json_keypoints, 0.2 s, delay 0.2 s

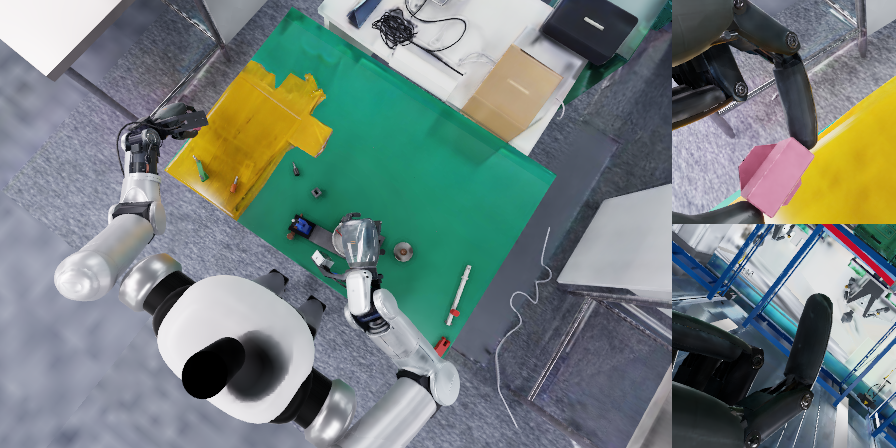R 412 -60 344, 76 0 -66, 45 73 52, 33, tips 77 129 63, 55 133 144, 33 96 74, 11 104 76, -12 113 68. L 392 582 102, 23 -31 -92, -91 -41 -9, 30, tips 47 -126 89, 4 -136 149, -10 -96 73, -31 -98 75, -50 -97 68. Camera 291 -68 1117, 11 7 -99, 59 -80 1
{"right": {"points": [321.9, -59.6, 422.9, 400.5, -79.3, 330.5, 424.5, -40.5, 358.1], "thumb": [77.4, 128.8, 62.9], "index": [55.2, 133.2, 144.2], "middle": [32.8, 95.6, 73.8], "ring": [10.8, 104.2, 76.1], "little": [-11.5, 113.4, 67.5]}, "left": {"points": [364.8, 619.7, 212.6, 369.5, 571.8, 99.9, 415.1, 592.5, 104.2], "thumb": [47.4, -126.3, 89.4], "index": [3.5, -135.9, 148.9], "middle": [-10.2, -96.0, 73.3], "ring": [-30.9, -97.5, 74.8], "little": [-50.0, -97.1, 68.3]}}

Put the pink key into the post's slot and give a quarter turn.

{"right": {"points": [321.9, -59.7, 423.2, 400.6, -79.0, 330.8, 424.3, -40.8, 358.0], "index": [55.2, 133.3, 144.2]}, "left": {"points": [384.4, 601.0, 222.3, 394.7, 553.4, 110.7, 432.4, 568.9, 115.2], "thumb": [47.6, -126.1, 89.7]}}
